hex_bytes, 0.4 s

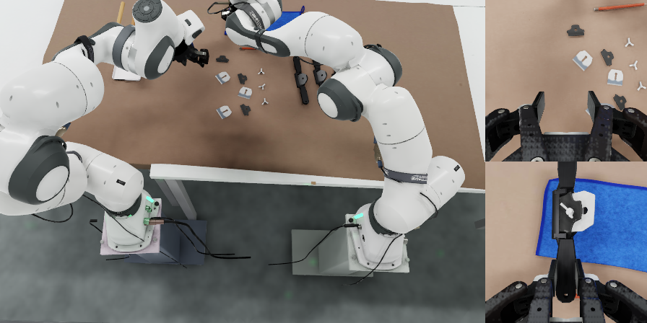R -4 1037 975, -6 93 37, 100 5 4, 24. L -148 937 717, 18 94 29, 97 -12 -20, 57. Camera 1114, 1 93 37, 100 -1 0

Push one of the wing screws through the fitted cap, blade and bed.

78780090C7FC807805FE980080080080080080059E
